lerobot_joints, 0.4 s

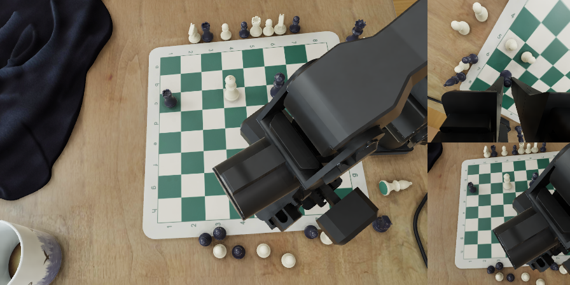R joints 29 70 41 -61 0 -6, 150 84 64, 0 0 -100, 58 -81 0, 9. Camera 221 204 563, 9 -35 -93, -99 1 -10
{"j1.pos": 29.3, "j2.pos": 70.4, "j3.pos": 40.9, "j4.pos": -60.8, "j5.pos": 0.0, "j6.pos": -6.5, "grip.pos": 10}

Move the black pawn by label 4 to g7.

{"j1.pos": 28.0, "j2.pos": 61.7, "j3.pos": 31.3, "j4.pos": -59.8, "j5.pos": 0.0, "j6.pos": -3.6, "grip.pos": 0}
